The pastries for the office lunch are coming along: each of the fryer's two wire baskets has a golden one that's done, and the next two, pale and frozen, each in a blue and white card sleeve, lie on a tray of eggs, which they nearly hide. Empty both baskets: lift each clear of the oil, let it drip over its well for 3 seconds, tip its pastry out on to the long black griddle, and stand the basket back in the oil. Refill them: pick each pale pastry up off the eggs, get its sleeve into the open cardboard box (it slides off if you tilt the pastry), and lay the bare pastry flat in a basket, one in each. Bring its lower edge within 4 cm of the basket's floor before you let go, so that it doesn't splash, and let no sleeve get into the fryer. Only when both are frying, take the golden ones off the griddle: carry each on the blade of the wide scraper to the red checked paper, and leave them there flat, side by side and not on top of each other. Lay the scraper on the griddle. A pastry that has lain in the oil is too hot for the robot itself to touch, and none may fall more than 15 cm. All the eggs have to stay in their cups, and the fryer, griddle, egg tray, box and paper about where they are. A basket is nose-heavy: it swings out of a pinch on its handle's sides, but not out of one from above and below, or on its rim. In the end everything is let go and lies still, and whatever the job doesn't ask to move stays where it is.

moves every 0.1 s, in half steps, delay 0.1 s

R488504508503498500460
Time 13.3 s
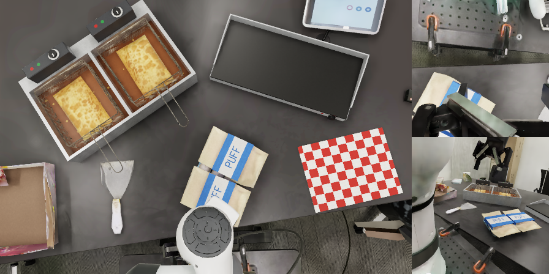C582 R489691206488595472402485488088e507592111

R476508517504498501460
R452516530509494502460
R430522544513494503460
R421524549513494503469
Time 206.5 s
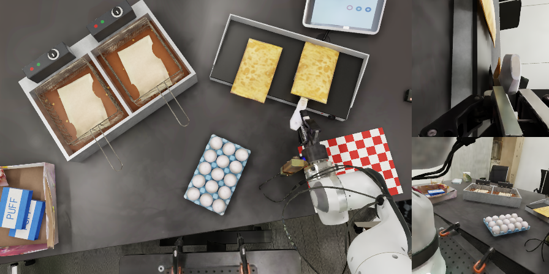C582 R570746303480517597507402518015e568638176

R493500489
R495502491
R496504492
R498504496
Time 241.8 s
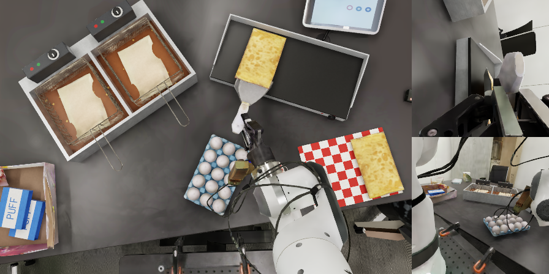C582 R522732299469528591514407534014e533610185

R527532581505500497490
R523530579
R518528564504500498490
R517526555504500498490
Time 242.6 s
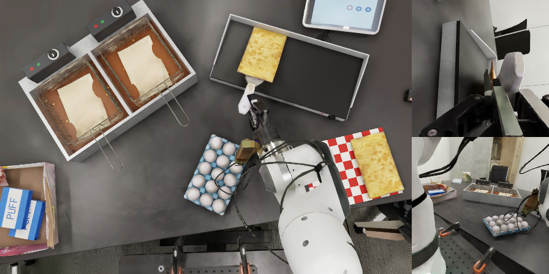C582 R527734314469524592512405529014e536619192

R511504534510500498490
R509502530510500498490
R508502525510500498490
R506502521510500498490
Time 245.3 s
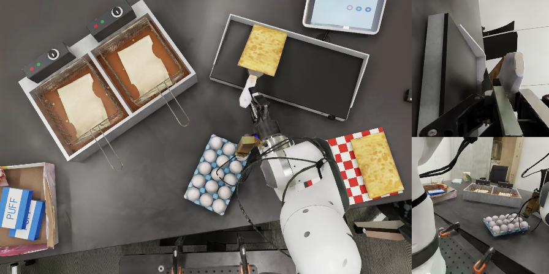C582 R528733319469516594510402520014e538623195

R500476472
R502484473
R502490473
R500492474
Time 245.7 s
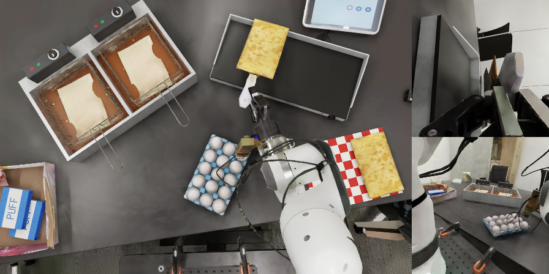C582 R527730318469514594509402517014e537621194

R500494474
R501492477
R500494484
R499494492
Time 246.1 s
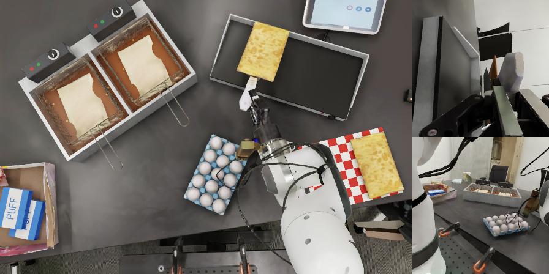C582 R528730315470514594509402517014e537620193

R498496499
R497498503
R496502505
R498502506
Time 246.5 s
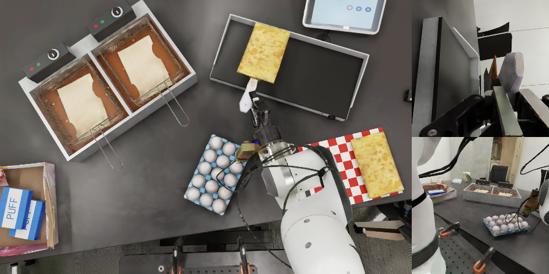C582 R528729314470514594509402517014e537619192

R499504504
R502504504
R502504504
R502504504
R508502499
R515502494501498498490
R532496480504492498490
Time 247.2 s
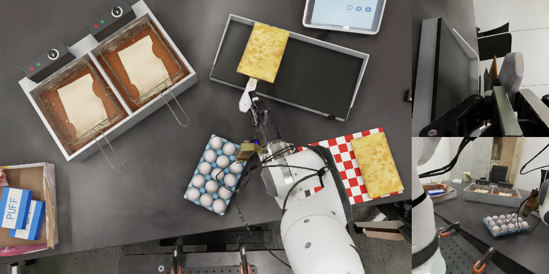C582 R528728314470514594509402517014e537619191

R545492467507488498490
R558490452507484498490
R565490440506482499490
R564492428504480501490
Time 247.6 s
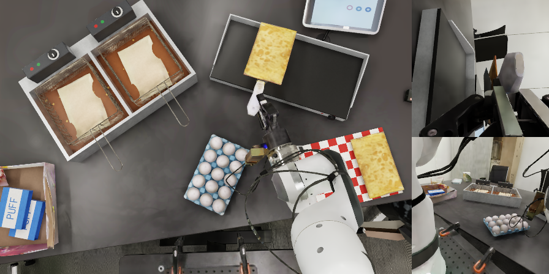C582 R535727311467511594506401514014e540619189

R559492422504480501490
R538494438503484503490
R533496434500484503490
R531498430499484504490
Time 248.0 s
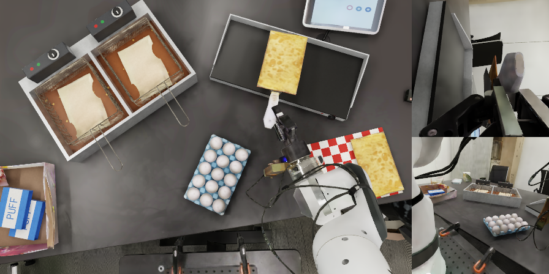C582 R545727302461508592504401510014e545619186

R528500435497484503490
R537500427497484503490
R543500422497484503490
R538500428497484503490
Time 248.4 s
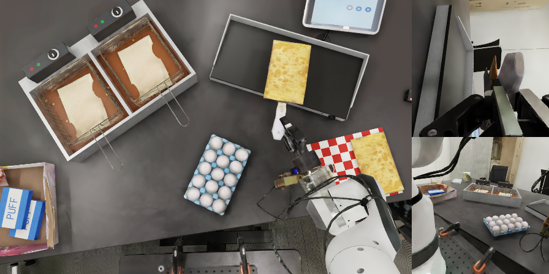C582 R551728293456507589503400509014e548619183

R542502423499486504490
R543504422499484504490
R537506430499484504490
R542508426497484503490
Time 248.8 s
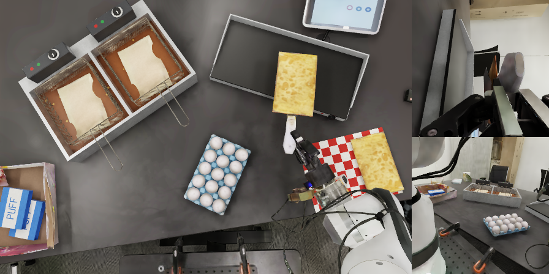C582 R558728283451506587502400508014e552619180

R545512426496484505490
R542512436496484505490
R549514434498484506490
R553516432499484504490
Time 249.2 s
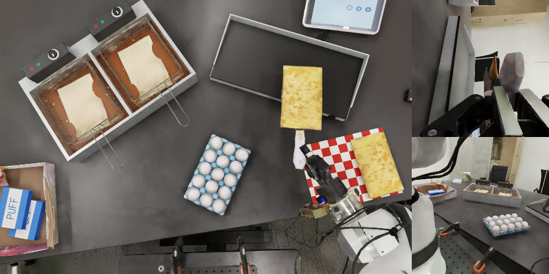C582 R565728272447506584502400508014e555620176

R548518438499484504490
R552520434499484504490
R554522431498482506490
R548520438498482506490
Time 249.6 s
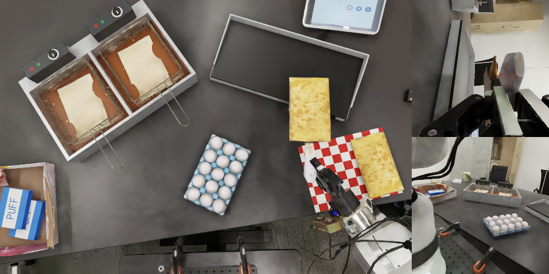C582 R572728262443505582501400507014e559622173

R553522435496482505490
R556524432496482505490
R547524443496484505490
R551526438496484505490
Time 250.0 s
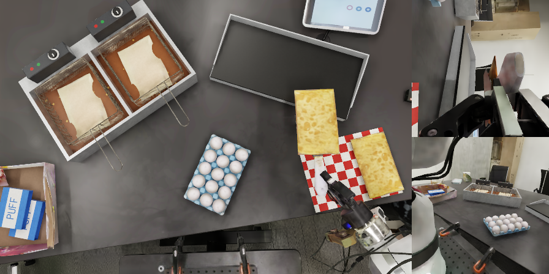C582 R579729253439504579501400506014e564626171

R552530434496482505490
R540528445495484503490
R547532440493484505490
R549534434493482505490
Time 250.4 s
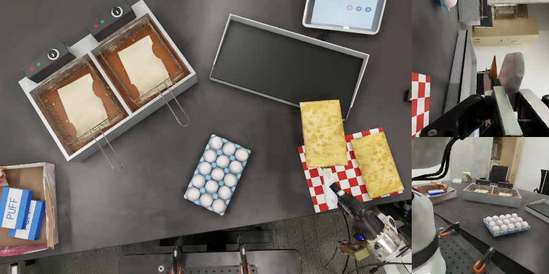C582 R586731244435504576500400505014e568630168

R554538428493482505490
R558542423493482505490
R561546423492482504490
R558548423491482505490
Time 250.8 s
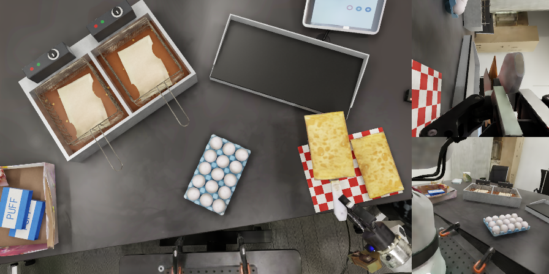C582 R593734235432505573499400506014e572636165

R555548426491482505490
R549546434491482505490
R540540445492484504490
R532538454492484504490
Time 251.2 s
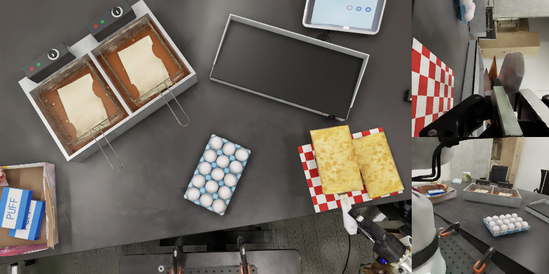C582 R601739225429505570499400507014e577643162

R527532460492484504490
R524530465491486505490
R518526468491488505490
R516524471491488505490
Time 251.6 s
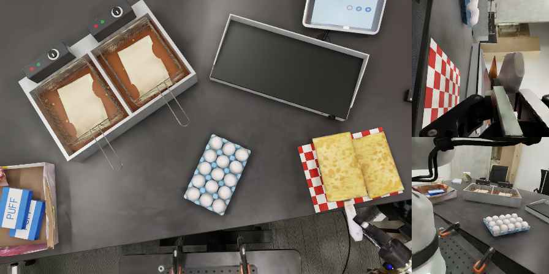C582 R605741220427506568499400507014e579649160

R512522473493488505490
R512522473493490505490
R512522473492490504490
R512522473491490505490
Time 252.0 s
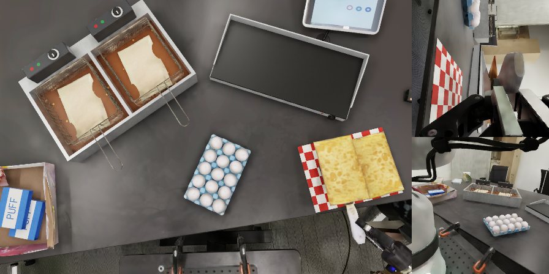C582 R607742218426506567499400507014e580652159

R508520478491490505490
R504516483491490505490
R501516486492492504490
R497514487492492504490
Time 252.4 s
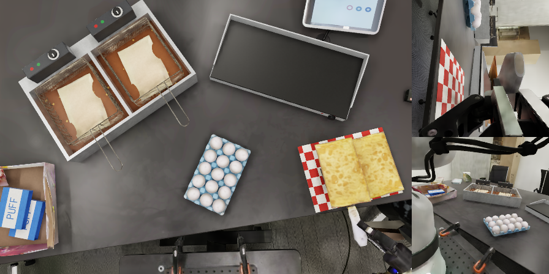C582 R609743216425506566499400507014e581654158

R497514487492492504490
R497514487492492504490
R498512490493494505490
R499510494495496503490
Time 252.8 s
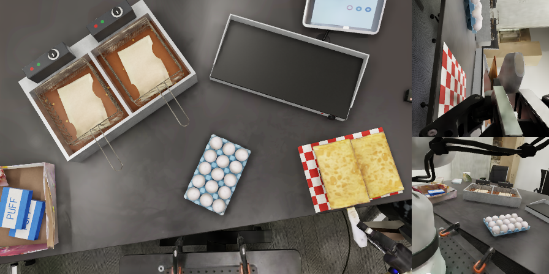C582 R608744215424506565499400509014e581655158

R500506497
hold
hold
hold
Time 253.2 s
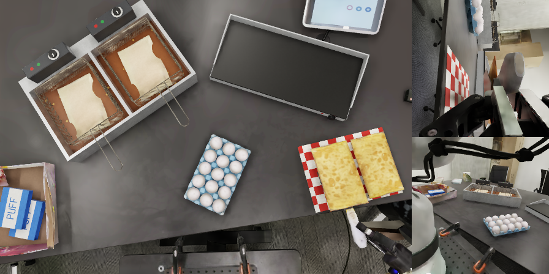C582 R608745215423506563501401511014e581657158

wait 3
R496502502
R495506503496500499490
R492514506490500497490
R492522509485500496490
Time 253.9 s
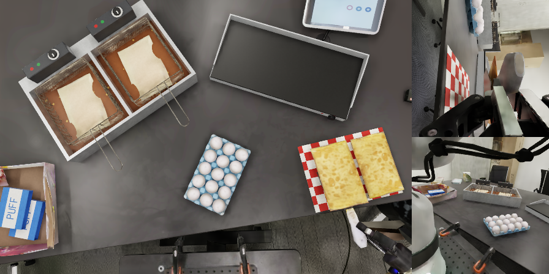C582 R608745215423507563501401512014e581657158

R493520512482502493490
R493514515481502492490
R491504514478504492490
R493492512478504492490
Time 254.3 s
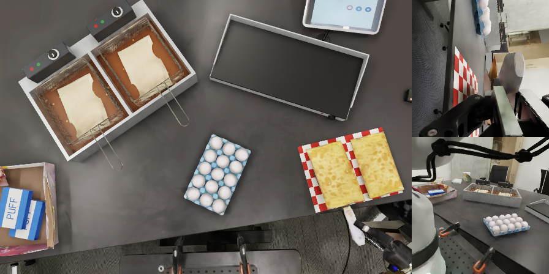C582 R608748216422512561499402518014e580656161

R491486511478504492490
R492482509479504491490
R491482508479506491490
R491484508479506491490
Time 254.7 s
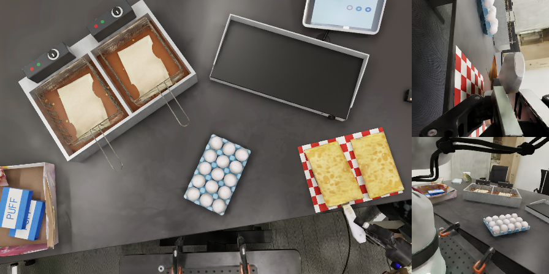C582 R608747218421520559496404527014e579652164

R489488507482506493490
R489490504487506494490
R490496500491506495490
R491500498494506495490
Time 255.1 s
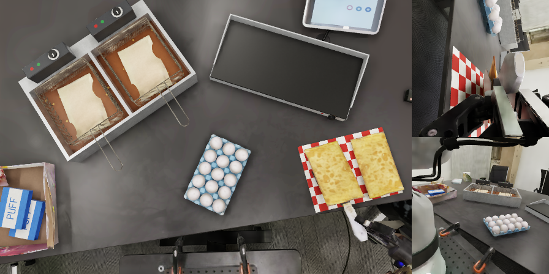C582 R607745219422525557495406533014e577647166

R493502496495506496490
R494502498495506496490
R493500499495504496490
R493498499
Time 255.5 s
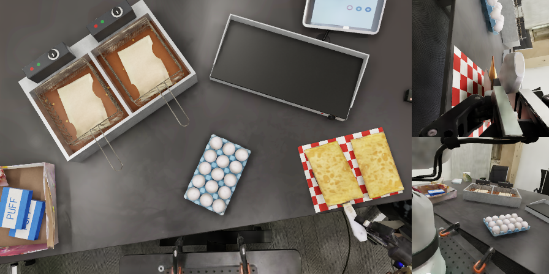C582 R607746219423527558494407535014e576645166

R493498499
R494500501
R497502500
R500504500
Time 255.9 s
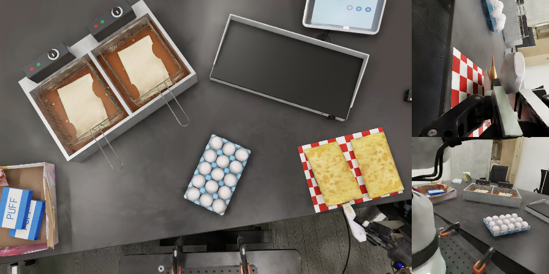C582 R606745219424529558493407537014e575643166

R502504501
hold
R502502501
R503502500
R503502500
R503502500
R503502500
R503502500
R503502500
R503502500
R503502500
R503502500
R503502500
R503502500
R503504500
R504500495
R504498493497500500490
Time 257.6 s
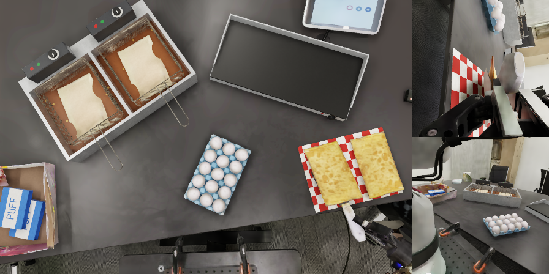C582 R606745219424528558493407536014e575643166

R502492481491500498490
R503486471487500497490
R504478457483500496490
R506468448480502496490
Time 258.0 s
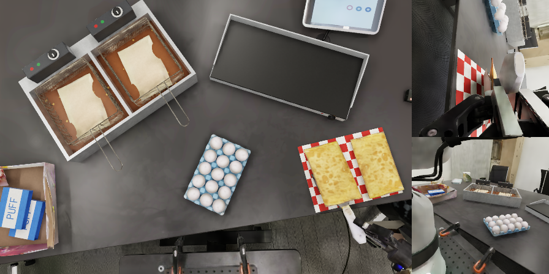C582 R607746217424530557492408538014e575642165

R507462441480504496490
R504460436478504498490
R499462432478504498490
R496464432480504499490
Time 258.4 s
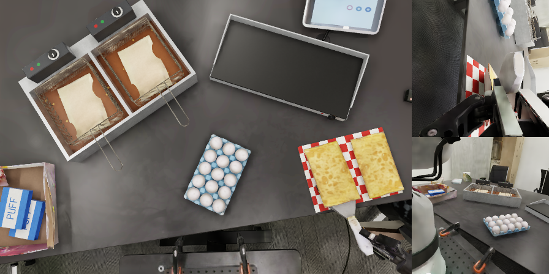C582 R610743208424537554489411545014e574639164

R496468432484504500490
R495472437487504500490
R492478447490504502490
R491480454492504504490
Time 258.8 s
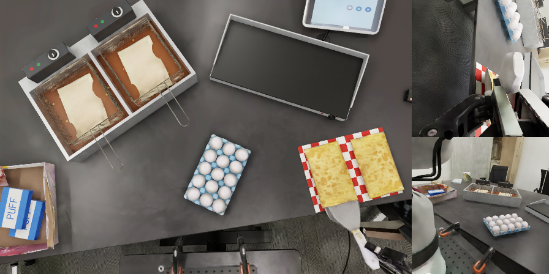C582 R612741199425542552487415551014e573636162

R489482460495504503490
R488482467495502503490
R488482470
R487482471
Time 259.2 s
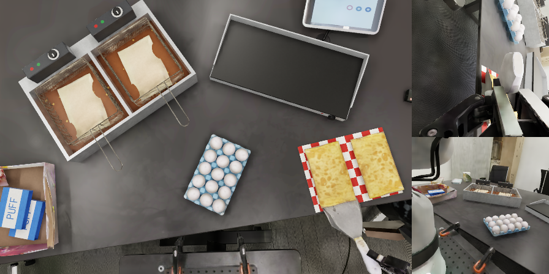C582 R613740194426543552488416552014e574635160

R488482477
R489482476
R489482476
R491482477
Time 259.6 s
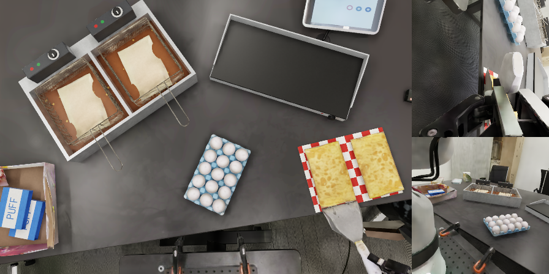C582 R613740192426543551488416553014e574635159

R490482481
R490482487
R489482491
R488482493
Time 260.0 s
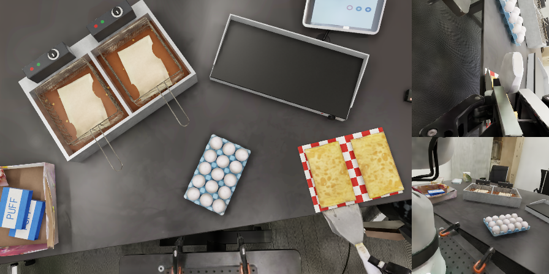C582 R614740190426543551488416553014e574635159

R488482493
R489482494
R488486498
R489490501
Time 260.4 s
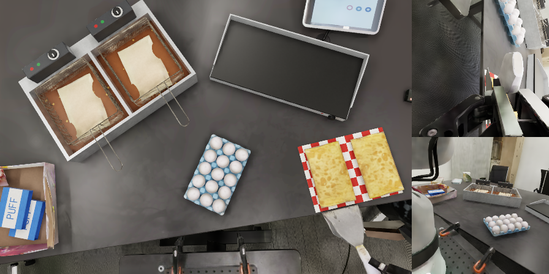C582 R613739189425543551489416553014e574634158

R490496502
R495500503
R497504503
R502504501
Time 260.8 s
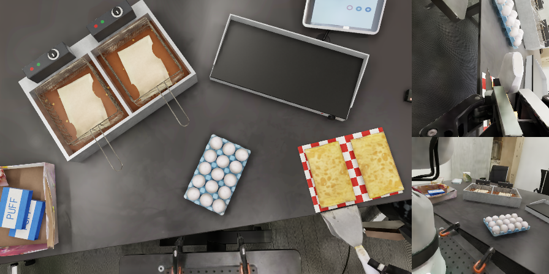C582 R612738189425542551489416554014e573633159

R503504500
R506504499
R506504499
R504504501
R504504501
R504504501
R504490498
R504478495503504500490
R503444487506506499490
R500412482512508502490
R486398499515510504490
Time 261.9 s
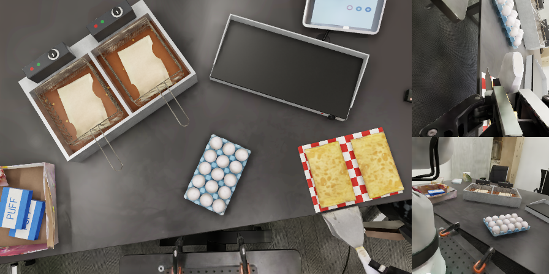C582 R612735188426543552489416553014e572631158

R474398520516510505490
R460426552515510504490
R449454578513510506490
R444474591511510506490
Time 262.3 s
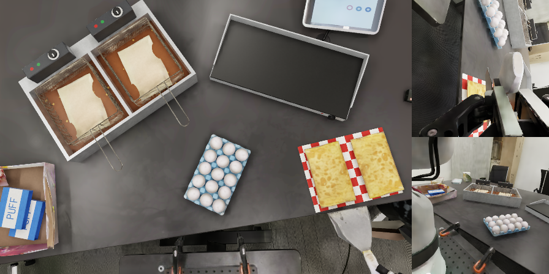C582 R610723190427539557491413548014e568624156

R443492598507510504490
R446496601506512502490
R449496600505514504490
R465492572503512503490
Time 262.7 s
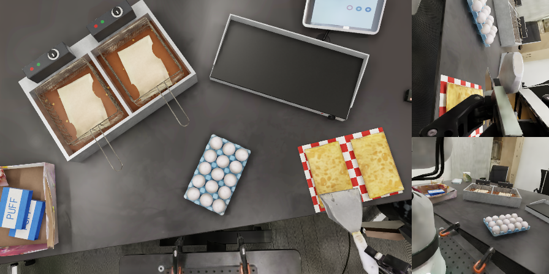C582 R603723203428535560493410543014e564620159

R466490570503512503490
R467488571503512503490
R463488586505514504490
R470490568502512504490
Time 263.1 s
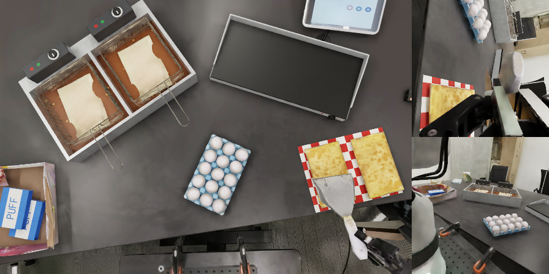C582 R597723213430533563494409541014e561617162

R467490571502512504490
R466490576503512503490
R463490586503514503490
R470490568502510501490
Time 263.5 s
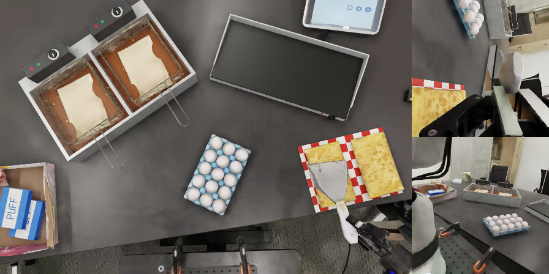C582 R592723224432531566496408539014e558615164

R467490571502510504490
R468490574502512504490
R466490586505514504490
R472492565502510504490
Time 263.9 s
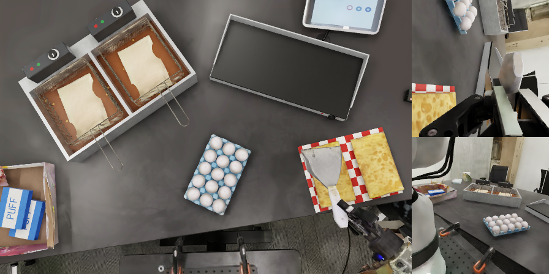C582 R586723234433529569497407536014e555614167

R470492568502510504490
R469494573503510503490
R467494584503512503490
R459496591503512503490
